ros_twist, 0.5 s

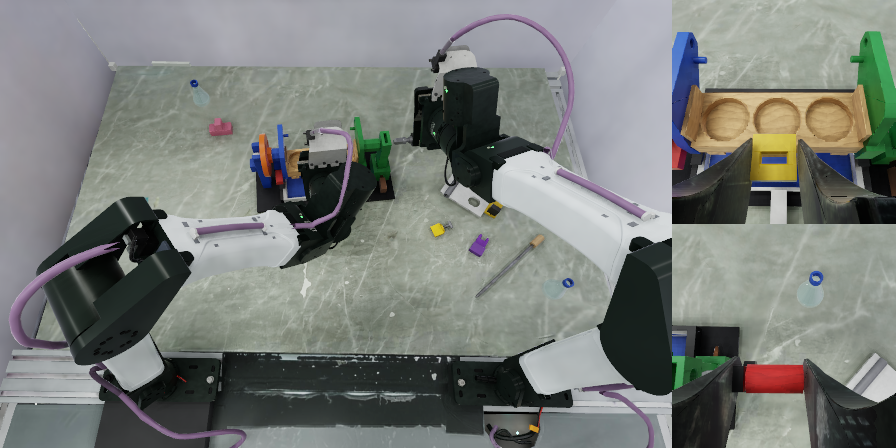R 451 -168 160, 87 10 -49, 13 -99 2, 45. L 384 30 115, 95 13 -28, 14 -99 1, 30. Camera 1 -1 720, 39 1 -92, 1 -100 0

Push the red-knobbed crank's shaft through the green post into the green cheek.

right_twist: {linear: {x: -0.002, y: 0.006, z: -0.007}, angular: {x: 0.02, y: 0.01, z: 0.00}}
right_gripper: {position: 0.000}
left_twist: {linear: {x: 0.000, y: 0.000, z: 0.000}, angular: {x: 0.00, y: 0.00, z: 0.00}}
left_gripper: {position: 0.000}
